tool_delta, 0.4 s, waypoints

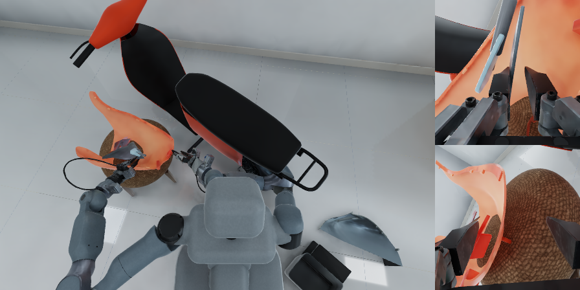R -252 1114 552, -72 25 64, 54 79 30, 70. L -444 1044 476, 34 40 85, 38 77 -51, 15. Camera 1587, -2 88 47, 100 2 0

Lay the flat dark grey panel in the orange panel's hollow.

R500500500500500500501 L482523529508511492485
